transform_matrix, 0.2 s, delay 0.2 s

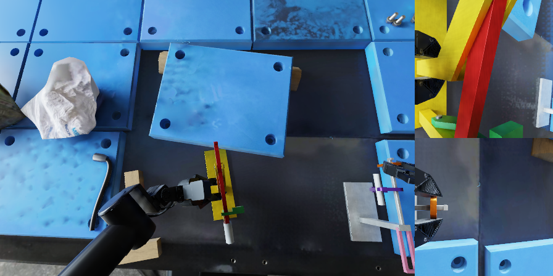R 252 -507 122, 42 0 -91, 2 -100 0, 32. L 168 -2 14, 12 -70 -70, -99 -17 1, 24. Camera 161 19 764, 24 4 -97, 4 -100 -4
right matrix: 0.907 0.018 0.422 0.252 0.018 -1.000 0.005 -0.507 0.422 0.003 -0.907 0.122; gripper: 0.032
left matrix: 0.125 -0.985 0.117 0.168 -0.694 -0.171 -0.700 -0.002 0.709 0.006 -0.705 0.014; gripper: 0.024

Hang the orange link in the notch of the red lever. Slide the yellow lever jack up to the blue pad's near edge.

right matrix: 0.905 0.022 0.425 0.303 0.019 -1.000 0.011 -0.502 0.425 -0.001 -0.905 0.128; gripper: 0.000
left matrix: 0.005 -1.000 0.009 0.197 -0.708 -0.010 -0.707 0.019 0.707 -0.003 -0.708 0.014; gripper: 0.000
